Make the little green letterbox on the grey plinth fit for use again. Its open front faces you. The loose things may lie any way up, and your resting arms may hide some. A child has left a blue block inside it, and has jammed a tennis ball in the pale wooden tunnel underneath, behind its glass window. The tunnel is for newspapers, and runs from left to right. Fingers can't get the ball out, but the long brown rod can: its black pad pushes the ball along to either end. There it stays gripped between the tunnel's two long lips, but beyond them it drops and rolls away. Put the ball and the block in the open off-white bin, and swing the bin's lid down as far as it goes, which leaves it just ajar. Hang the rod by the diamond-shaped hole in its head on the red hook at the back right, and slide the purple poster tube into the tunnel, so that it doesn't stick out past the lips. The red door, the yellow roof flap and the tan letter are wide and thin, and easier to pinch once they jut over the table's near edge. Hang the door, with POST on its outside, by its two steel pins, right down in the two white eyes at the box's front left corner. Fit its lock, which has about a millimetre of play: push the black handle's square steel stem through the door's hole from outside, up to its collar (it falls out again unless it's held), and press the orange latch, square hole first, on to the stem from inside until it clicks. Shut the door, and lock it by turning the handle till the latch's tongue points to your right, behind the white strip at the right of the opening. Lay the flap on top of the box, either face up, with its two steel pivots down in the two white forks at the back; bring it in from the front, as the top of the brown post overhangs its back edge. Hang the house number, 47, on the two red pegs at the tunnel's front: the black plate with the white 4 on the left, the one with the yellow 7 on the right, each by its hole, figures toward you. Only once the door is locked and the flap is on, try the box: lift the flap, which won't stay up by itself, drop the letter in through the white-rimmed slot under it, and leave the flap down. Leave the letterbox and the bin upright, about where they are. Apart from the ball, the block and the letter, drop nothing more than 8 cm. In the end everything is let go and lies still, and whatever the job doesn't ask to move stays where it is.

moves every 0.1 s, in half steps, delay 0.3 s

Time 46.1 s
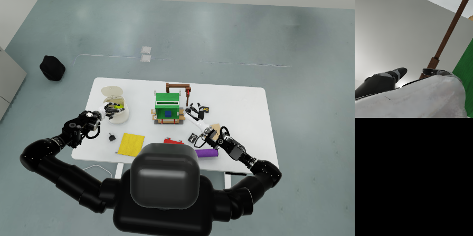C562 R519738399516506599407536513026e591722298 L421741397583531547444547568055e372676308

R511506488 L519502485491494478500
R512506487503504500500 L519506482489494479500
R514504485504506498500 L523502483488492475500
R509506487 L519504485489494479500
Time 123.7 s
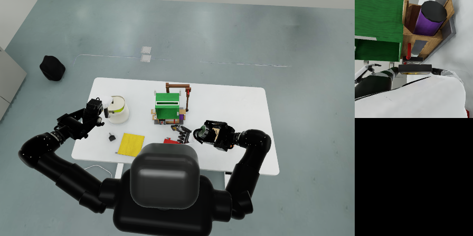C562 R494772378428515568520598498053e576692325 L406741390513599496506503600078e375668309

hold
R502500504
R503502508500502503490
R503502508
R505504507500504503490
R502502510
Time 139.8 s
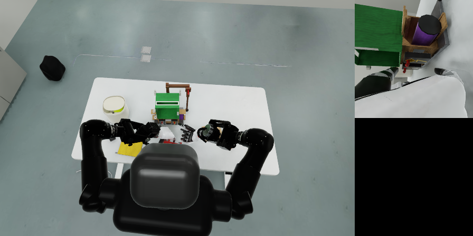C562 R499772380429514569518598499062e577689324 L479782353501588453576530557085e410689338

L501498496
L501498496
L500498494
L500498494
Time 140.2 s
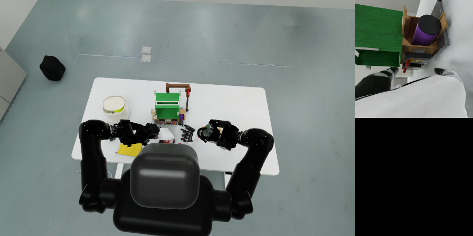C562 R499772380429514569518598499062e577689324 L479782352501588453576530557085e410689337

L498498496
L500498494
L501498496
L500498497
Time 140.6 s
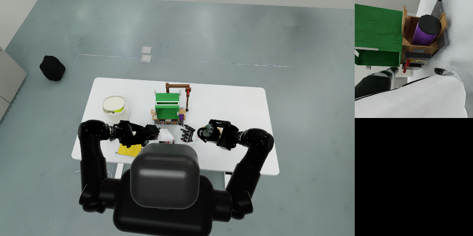C562 R499772380429514569518598499062e577689324 L478782350501588453576530557085e409689337

L500498497
L500498494
L500498494
L500498494
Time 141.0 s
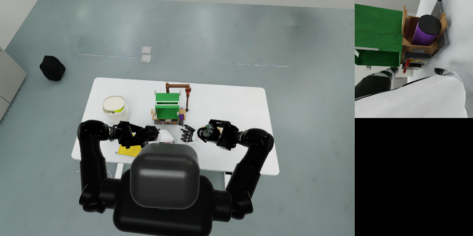C562 R499772380429514569518598499062e577689324 L478782349501588452576530557085e408689337

L500498497
L500498497
L500498494
L500498494
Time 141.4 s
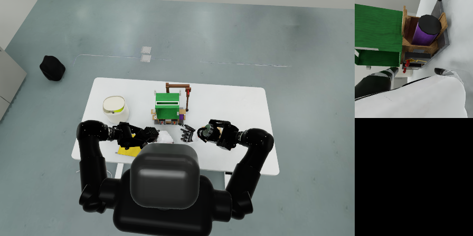C562 R499772380429514569518598499062e577689324 L478782347501588453576530557085e408689337

L500498494
hold
L500498497
L500498494
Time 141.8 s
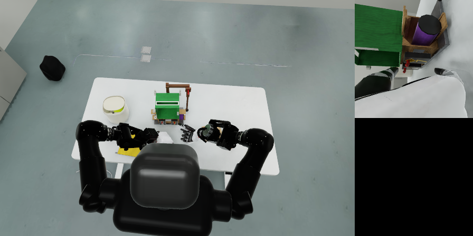C562 R499772380429514569518598499062e577689324 L477782346501588453576530557085e407689337

L500498494
L501498496
L500498497
L500498497
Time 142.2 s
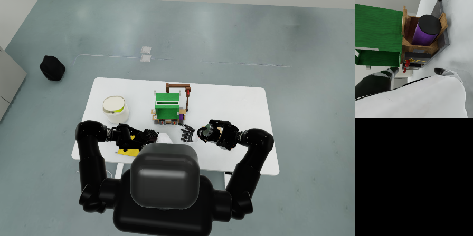C562 R499772380429514569518598499062e577689324 L477782344501588452576530557085e407689337

L500498494
L500498494
L500498494
hold
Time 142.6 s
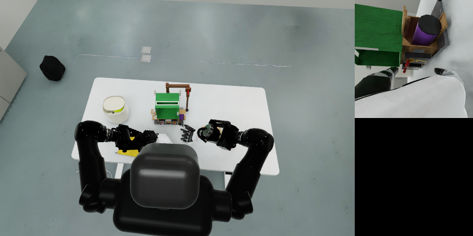C562 R499772380429514569518598499062e577689324 L476782343501588452576530557085e406689336

L500498497
L500498497
L500498494
L500498494
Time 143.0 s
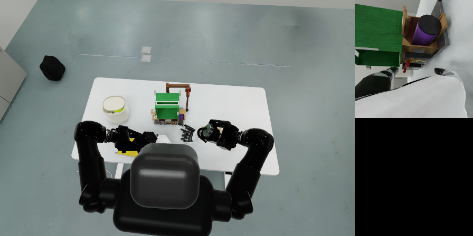C562 R499772380429514569518598499062e577689324 L476782341501588452576530557085e405689336

hold
L500498497
L500498497
L501498496
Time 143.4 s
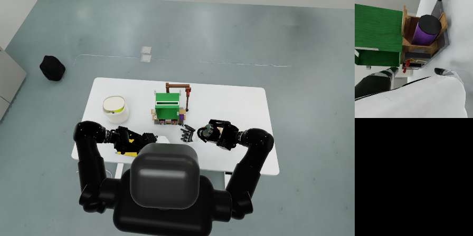C562 R499772380429514569518598499062e577689324 L476782339501588452576530557085e405689336

L500498494
L501498496
hold
hold
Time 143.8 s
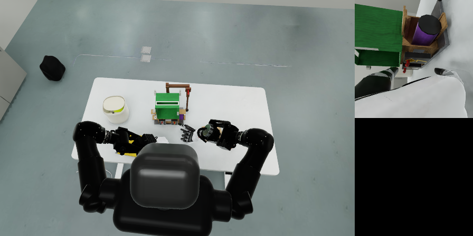C562 R499772380429514569518598499062e577689324 L475782338501588452576530557085e405689336

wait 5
L499476507499498499500
L500452511497496500500
L493460505489486498500
L487482493481476497500
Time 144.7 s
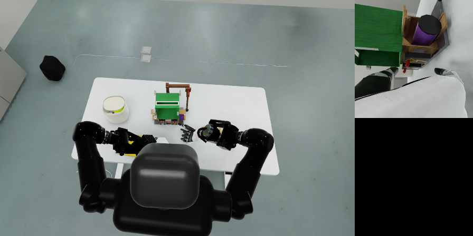C562 R499772380429514569518598499062e577689324 L475781337502588452576530558085e404688336

L481494488477472495460
L484496485476472494460
L484496485476470494461
L482494484476470494478
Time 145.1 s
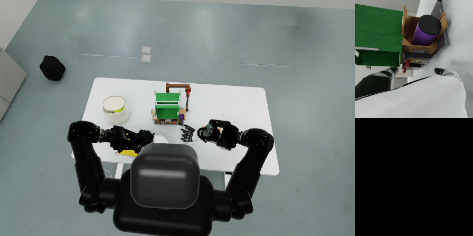C562 R499772380429514569518598499062e577689324 L474775337510582444569535563075e400685334

L481494485474470495493
L482496487474470495500e477492487
L482496487477470495500e478492485
L484492491478470494500
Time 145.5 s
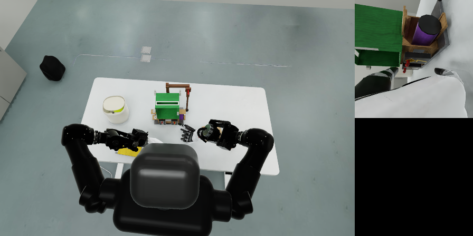C562 R499772380429514569518598499062e577689324 L472773332527569433557545569024e394686331

L481494485476470494500
L481496485476470494500
L482496484476470494500
L482494484476470494500
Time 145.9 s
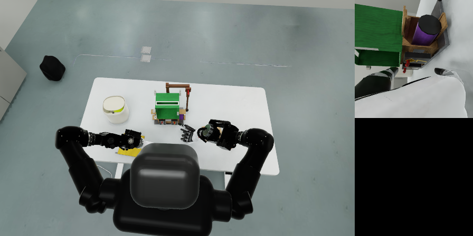C562 R499772380429514569518598499062e577689324 L469772329545555429543556571024e389685328

L482494484477470495500
L482496484477468495500
L481498482476468497500
L481498482476470497500
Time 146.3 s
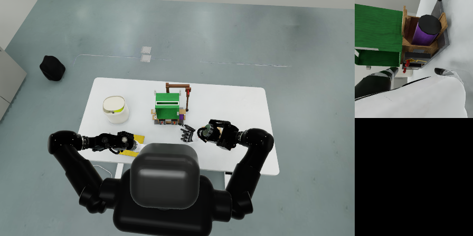C562 R499772380429514569518598499062e577689324 L466771325562540432530567568024e384686323

L481500482477470498500
L481500482477468498500
L482502481477468498500
L484504482477468498500
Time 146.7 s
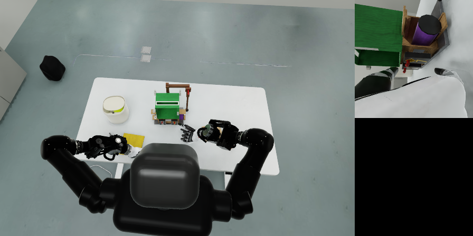C562 R499772380429514569518598499062e577689324 L463769321577527442518578560024e379686318

L484504482477468498500
L484506482477468498500
L485508484477468498500
L485510484477468498500
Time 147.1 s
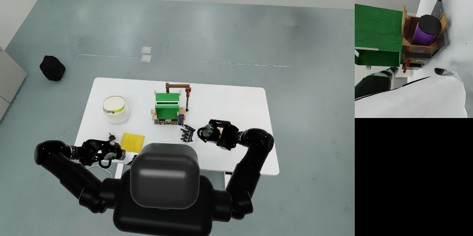C562 R499772380429514569518598499062e577689324 L460769318589517458506587549024e375686313

L485512486477468498500
L487514488477468501500
L490520491479466500500
L492522490479468497500
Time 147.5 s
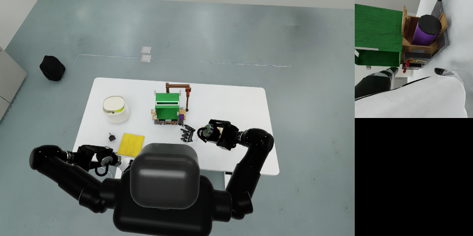C562 R499772380429514569518598499062e577689324 L458771316597510478498594534024e372687309

L495528493481472497500
L500528500484476496500
L501520499489484498500
L504518501491488498500
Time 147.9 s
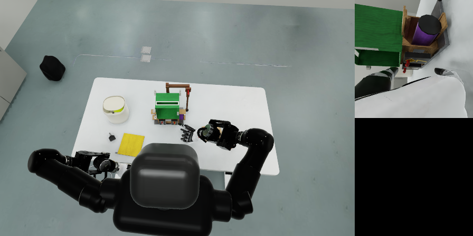C562 R499772380429514569518598499062e577689324 L457774315600507500493598518024e370689306

L506518505493488496500
L507516507494490495500
L507514507496490496500
L507512507497492497500
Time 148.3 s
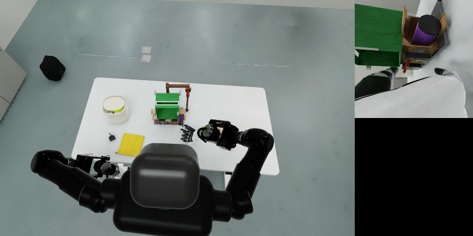C562 R499772380429514569518598499062e577689324 L457778315599505512494599509024e371693307

L507510507497494497500
L507508507497496497500
L507508507497496497500
L506506505
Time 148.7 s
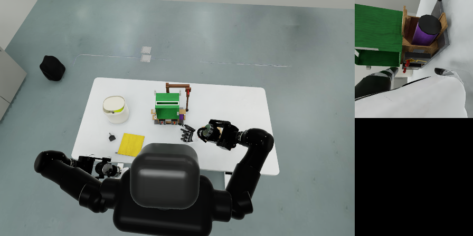C562 R499772380429514569518598499062e577689324 L458781316598503519495600506024e372696307

L506506505499496499500
L507506507498496496500
L504504504
L504502504500498500500
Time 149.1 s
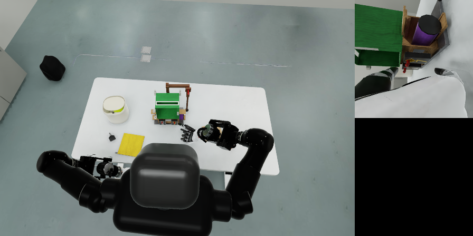C562 R499772380429514569518598499062e577689324 L459782317598503521496600504024e372698308

L506502505
L509502505500498497500
L509504505
L507504507499496499500
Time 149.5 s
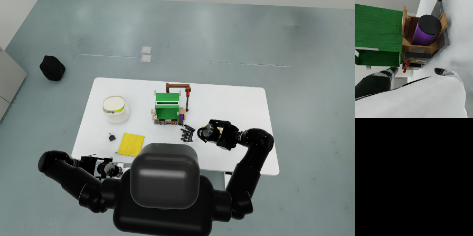C562 R499772380429514569518598499062e577689324 L460783318597502523497600503024e373700308

L507504507
L506504505
L506504505499498499500
L503502506
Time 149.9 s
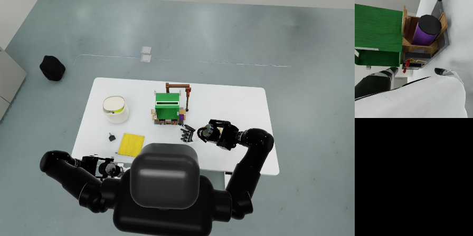C562 R499772380429514569518598499062e577689324 L461784319597501524498600502024e373701309

hold
hold
hold
L509500505
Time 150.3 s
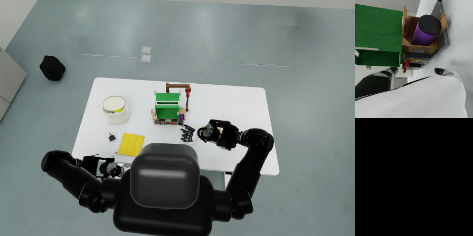C562 R499772380429514569518598499062e577689324 L462785319597501525499600501024e374702309

L514502505501498499500
L516502506
L513502507
L513502507
L509502505500498500500
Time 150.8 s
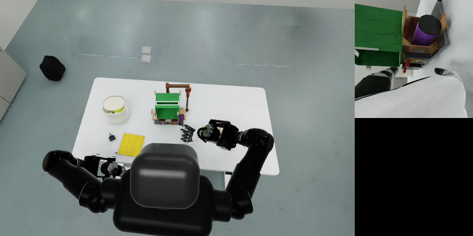C562 R499772380429514569518598499062e577689324 L464785320597500526499600502024e375703310

L507500504
L507500504
L509500502
L510500504
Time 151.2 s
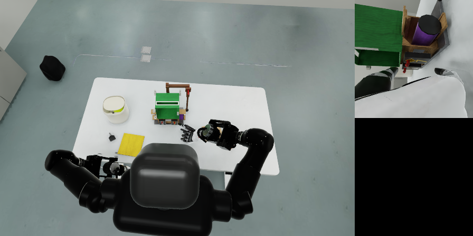C562 R499772380429514569518598499062e577689324 L466785321596500527500600502024e376704311

L510500504
L509500505
L507500504
L507500504
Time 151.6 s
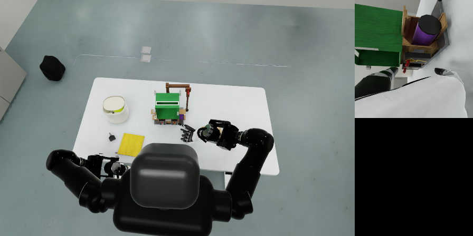C562 R499772380429514569518598499062e577689324 L468785321596500527500600501024e376705311

L509500505
L509498505
L509500505
L509500505
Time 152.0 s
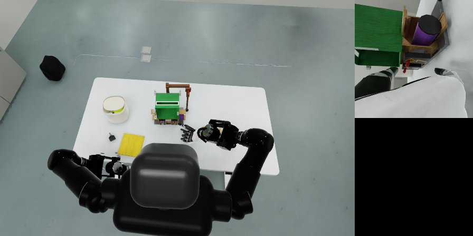C562 R499772380429514569518598499062e577689324 L469785322596500527500600501024e377706312

L507500504
L503500503500500500477
L500500503500500500477
hold
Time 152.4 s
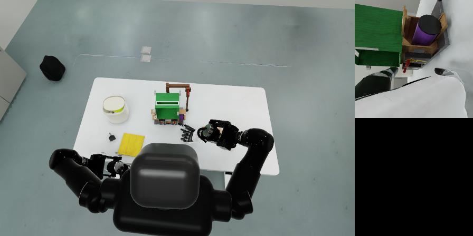C562 R499772380429514569518598499062e577689324 L471785322596500527500600501024e378707313

hold
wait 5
R499492499507492501460 L500490500
R497486497514484502460 L499482499
R497482494520478502485 L499476499
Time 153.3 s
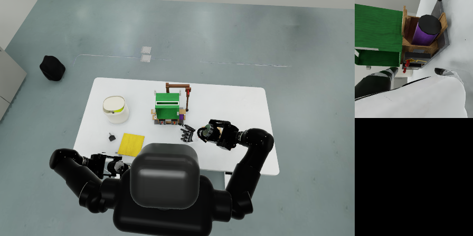C562 R499772380429514569518598499062e577689324 L471785323596500527500600501004e378707313

R495480493524476503500 L497478500
R497480492527476503500 L494478500499498499500
R498482490527476503500 L492476500
R498482490526478502500 L483476498496496499500
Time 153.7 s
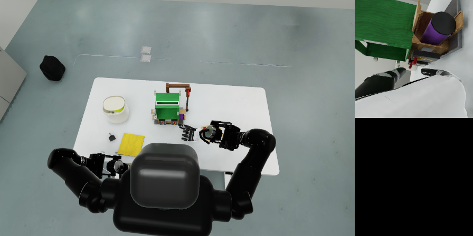C562 R498768380420505560516598514024e578688323 L471782323596500527500600501004e377704312

R498482493527480500500 L476476500494496497500
R497482492528480502500 L473476500493494496500
R498484490528480502500 L473476500493494496500
R500484492530480500500 L476476502494494497500
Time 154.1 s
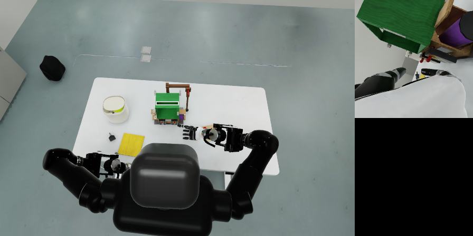C562 R497763378410492544510593536024e580688322 L469777322596500529501600499004e375701311

R498484493531482499500 L476474508494492497500
R497484492531482499500 L481472512494492495500
R497484492531482499500 L481472515495492493500
R498484493533484500500 L482472516495492493500
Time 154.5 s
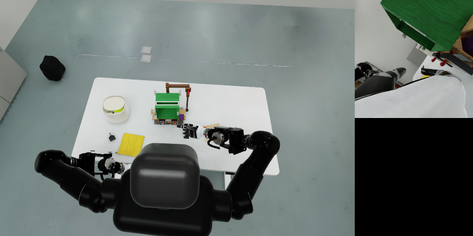C562 R495759376405484526502582557024e581688321 L464773323594499533503600493004e371695307

R498484493533486500500 L482472519496492496500
R497486492532486497500 L487472518497492494500
R497484492532488497500 L491472516495492493500
R495484493532488497500 L495474514494492492500
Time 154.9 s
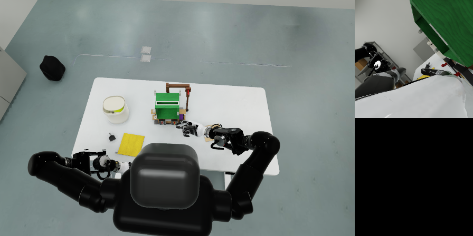C562 R494754375402480508493565576024e581689321 L460767326592496539509599489004e369691304

R494484492532488497500 L496474516494492492500
R494484492535488497500e511518491 L495474514495492493500
R492486490535488497500e515524489 L495474517495490493500
R498484496534492499500 L498474514494492492500
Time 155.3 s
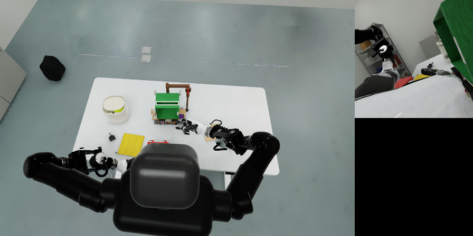C562 R493750373402482494486545588024e582690321 L459762330589493545515598486004e368688302

R497484494534490496500 L499474513495494490500
R497482494534490496500 L499476513497492492500
R494482495535492497500e514520488 L496478513495492493500
R491484492535492494500e518526484 L499476513494492492500
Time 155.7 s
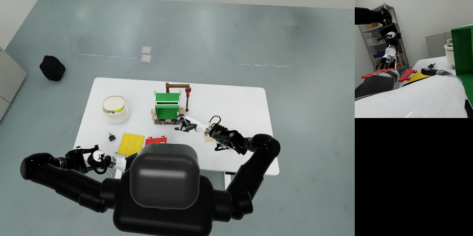C562 R491746371403488480478520595024e583693320 L458756333586490551521596483004e368686301

R498486496534496496500 L499476513497492492500
R497482494534494496500 L499478510497494492500
R493482493535494494500 L500478508495494493500
R491482492537494496500e509516490 L500480511495494493500
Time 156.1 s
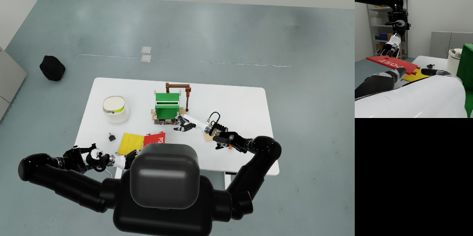C562 R489742369404498472472495596024e585695318 L457752337582487556528594481004e367684299

R490482491535494494500e512522487 L500480508495494493500
R496484496534498496500 L499480510497494494500
R494482495535496494500 L500480508497494494500
R491482492536496493500 L502482507497494494500
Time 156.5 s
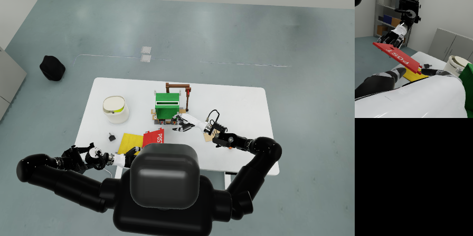C562 R487737367406511468466471589024e586696317 L457748339578485561534592479004e367683299

R491480492536496493500e508510491 L500482506497496494500
R491484492534498493500e511516488 L500482506497496494500
R494484497534502496500 L500484506497494494500
R491484495535500494500 L502484504497494494500
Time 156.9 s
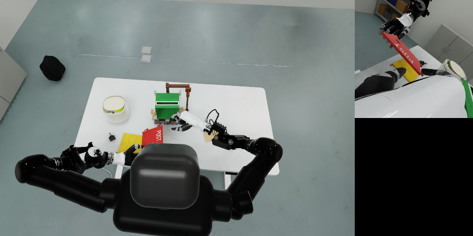C562 R486733365408524470461450577024e587697317 L457744341574484565539590478004e367682298

R490484493535498491500 L500484506497496494500
R488484492535500491500e508510491 L500486506498496496500
R488484492535500491500e511518488 L500488506498496496500
R494486495529502494500 L500488503498496496500
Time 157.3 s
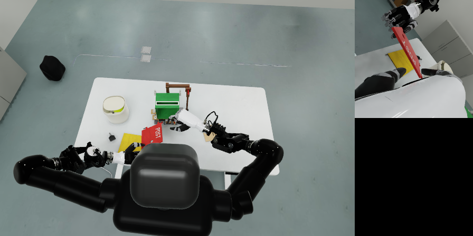C562 R484730364410536477458433561024e588698315 L457741343571483568543587477004e366681297

R493486496528502496500 L500486503498496496500
R491490495527502495500 L502488504
R490492493524500495500e505520491 L501490501499498499500
R490492493520500496500e507530487 L503492500497496497500
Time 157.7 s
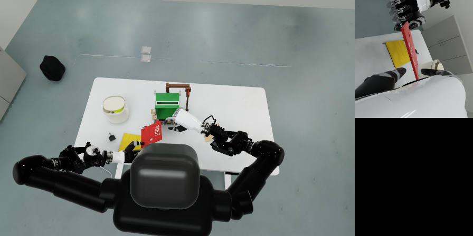C562 R482727362412546488453423543024e589699314 L457739344568482571546586478004e366681296

R496494499514504499500 L501492501
R497496497511502500500 L500492500499498499500
R497494497511500500500 L500492500499498499500
Re504522490 L501494499
